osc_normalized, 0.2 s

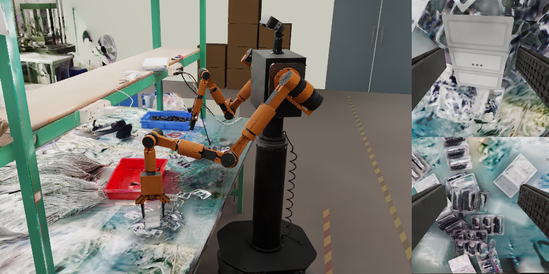R 381 -402 162, 27 0 -96, -1 -100 0, 72. L 587 395 58, -1 0 -100, -100 0 1, 70. Camera 512 1775 899, -9 -93 -34, -99 10 0

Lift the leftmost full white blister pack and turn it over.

[0.000, 0.000, 0.000, 0.000, 0.000, 0.000, -0.99, -0.001, -0.001, 0.058, 0.000, 0.000, 0.000, -1.00]
